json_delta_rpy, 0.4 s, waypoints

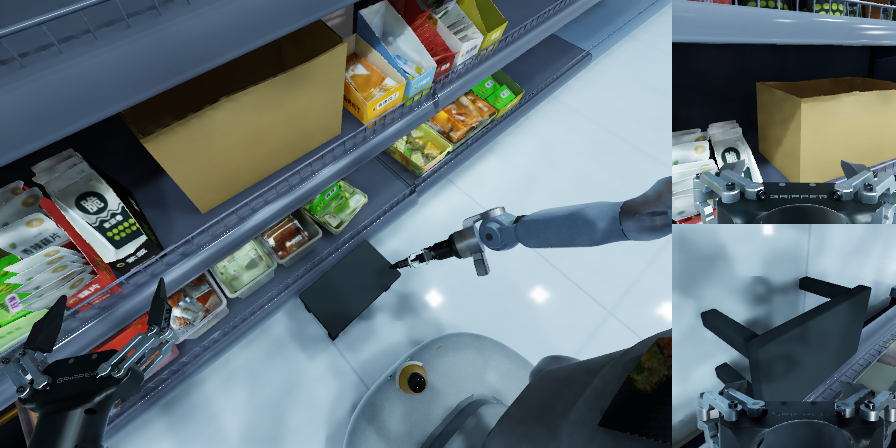R 373 -197 -332, 45 64 -62, -2 70 71, 100. L 468 275 196, 86 -46 -21, -47 -88 -1, 103. Camera 231 147 537, 37 -30 -88, -63 -78 0

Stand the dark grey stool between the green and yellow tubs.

{"right": {"position": {"x": 36.3, "y": 11.0, "z": -34.2}, "rotation": {"roll": -2.1, "pitch": -1.6, "yaw": -1.1}, "grip": 0.97}, "left": {"position": {"x": 0.0, "y": 0.1, "z": 0.0}, "rotation": {"roll": -0.1, "pitch": 0.0, "yaw": 0.1}, "grip": 1.00}}
